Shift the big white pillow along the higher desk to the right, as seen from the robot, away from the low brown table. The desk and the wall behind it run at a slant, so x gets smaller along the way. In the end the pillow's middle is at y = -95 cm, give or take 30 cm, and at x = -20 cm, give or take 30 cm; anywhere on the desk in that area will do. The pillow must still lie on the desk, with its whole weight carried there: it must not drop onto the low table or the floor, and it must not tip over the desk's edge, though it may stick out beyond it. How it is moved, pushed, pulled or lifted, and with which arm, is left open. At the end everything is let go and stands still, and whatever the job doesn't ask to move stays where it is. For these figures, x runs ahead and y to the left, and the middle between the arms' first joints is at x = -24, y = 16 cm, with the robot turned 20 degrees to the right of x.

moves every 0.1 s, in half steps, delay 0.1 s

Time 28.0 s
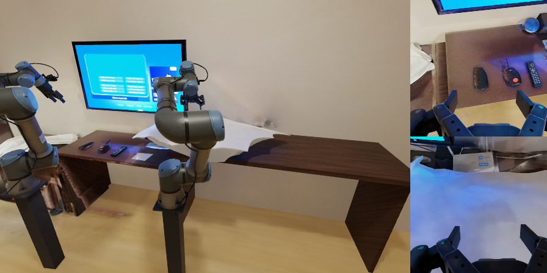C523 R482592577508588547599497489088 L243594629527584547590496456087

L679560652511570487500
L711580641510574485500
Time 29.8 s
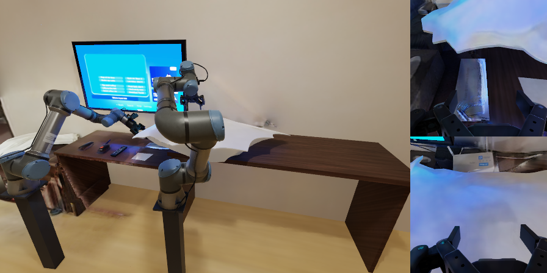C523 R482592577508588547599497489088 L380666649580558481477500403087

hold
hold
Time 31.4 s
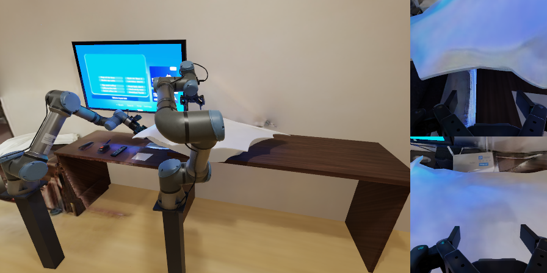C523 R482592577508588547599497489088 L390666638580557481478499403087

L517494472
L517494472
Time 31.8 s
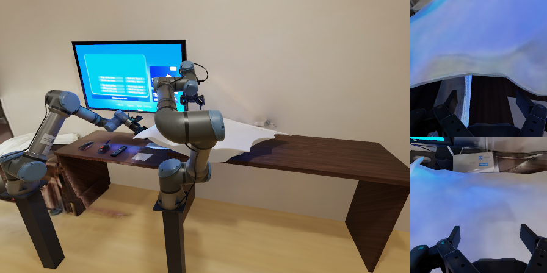C523 R482592577508588547599497489088 L394666633580557482479500402087

L513494482
L513492482500498500500
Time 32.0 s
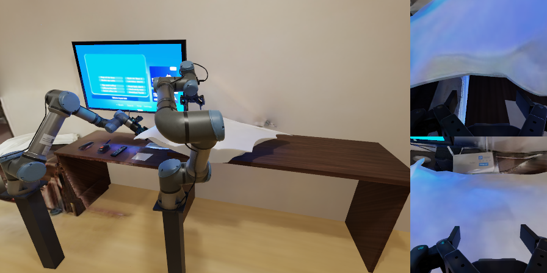C523 R482592577508588547599497489088 L395666631580557483479499402087

L515490479
L519488472500496500500
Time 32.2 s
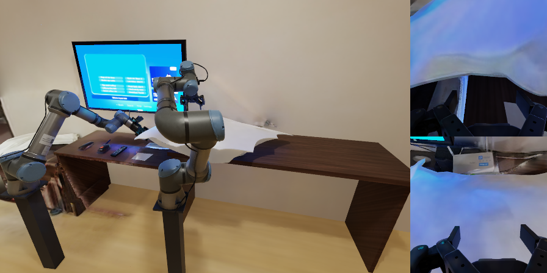C523 R482592577508588547599497489088 L396666630580558483480499402087

L519488474
L519488474
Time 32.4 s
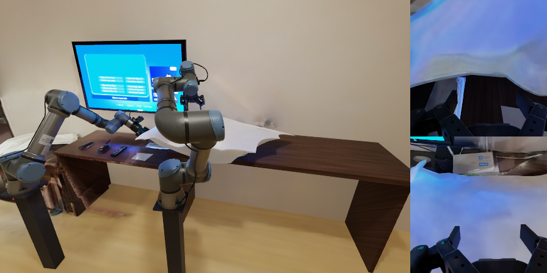C523 R482592577508588547599497489088 L398665627580558484481499402087

L519490474501498498500
L519490474
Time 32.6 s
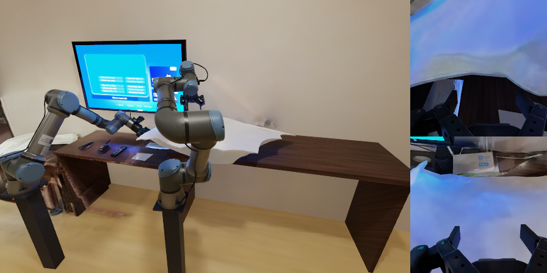C523 R482592577508588547599497489088 L400664624580558484482499402087

L519490474500496500500
L515490481
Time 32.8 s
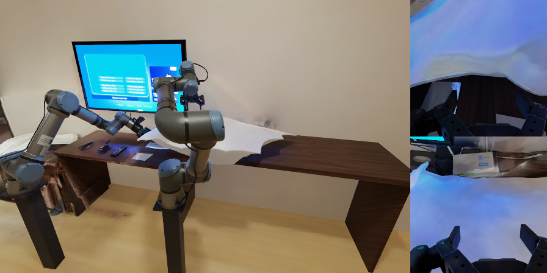C523 R482592577508588547599497489088 L401664623581557485482500402087

L515490481
L518490482
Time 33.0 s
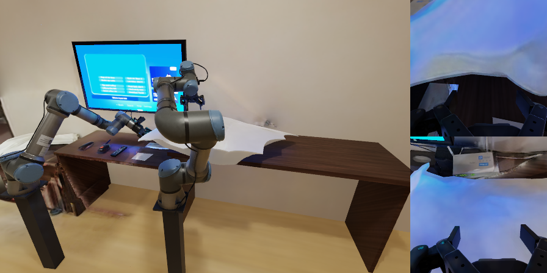C523 R482592577508588547599497489088 L403664621580558486483499401087

L524488476501498498500
L525486478
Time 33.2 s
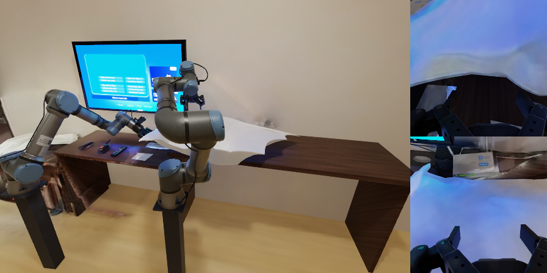C523 R482592577508588547599497489088 L405663619580558486483499401087

L524488476
L522492477500498500500
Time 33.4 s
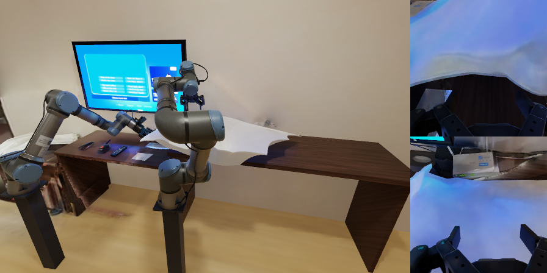C523 R482592577508588547599497489088 L407662617581557487484500401087

L525490478
L525490478
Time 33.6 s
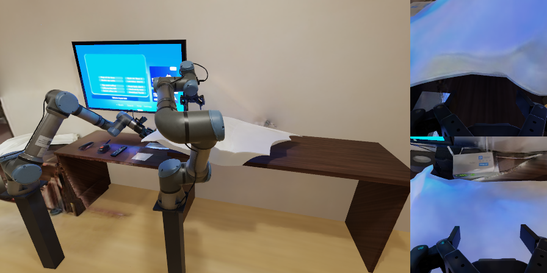C523 R482592577508588547599497489088 L409662615581557487485499401087

L516492485
L517494487
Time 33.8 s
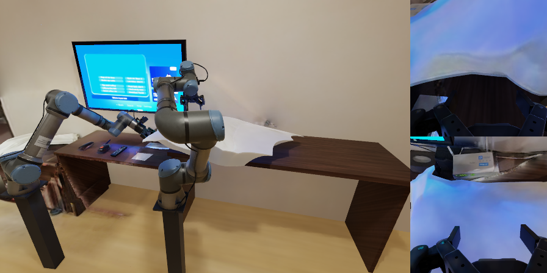C523 R482592577508588547599497489088 L411661613581557487485500401087

L521494488500498500500
L530492481
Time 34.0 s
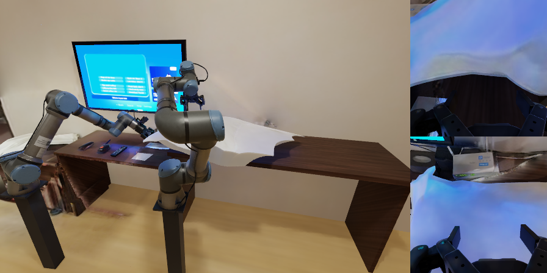C523 R482592577508588547599497489088 L412661612581557488485500401087

L528492482
L528492482
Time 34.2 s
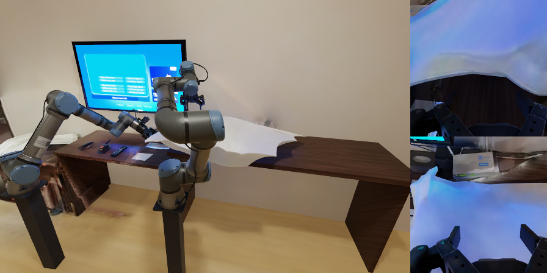C523 R482592577508588547599497489088 L415660610581557488486499401087

L526492482500498500500
L528492482
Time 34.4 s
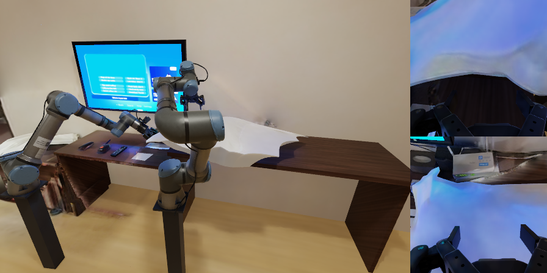C523 R482592577508588547599497489088 L417660609581557488486499401087

L528492482
L519494488
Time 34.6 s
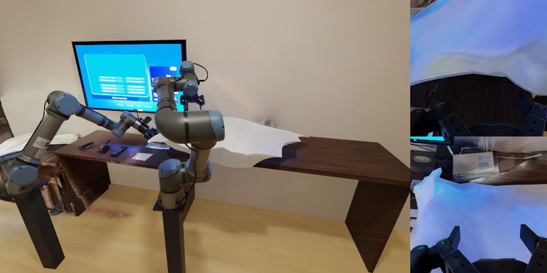C523 R482592577508588547599497489088 L420659607581558489487499401087

L520496490
L524498491
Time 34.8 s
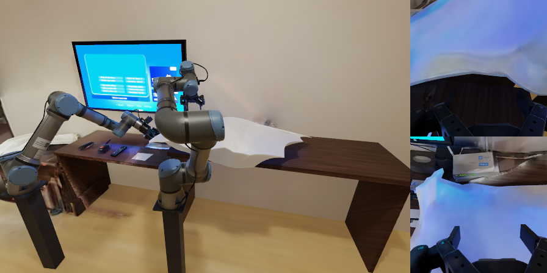C523 R482592577508588547599497489088 L422659606581558489487499401087

L532498487
L531498485500498500500
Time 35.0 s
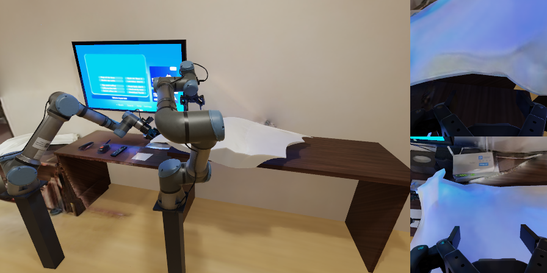C523 R482592577508588547599497489088 L424659605581558489487499401087

L529498485
L531498485
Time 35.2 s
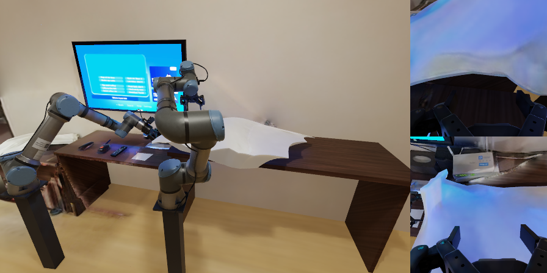C523 R482592577508588547599497489088 L427659603581558489488499401087

L530498487
L532498487
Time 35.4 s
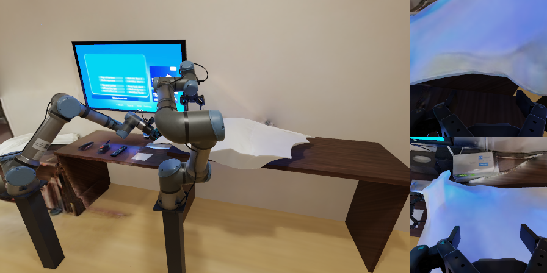C523 R482592577508588547599497489088 L429659602581558489488499401087

L523498491
L523498491
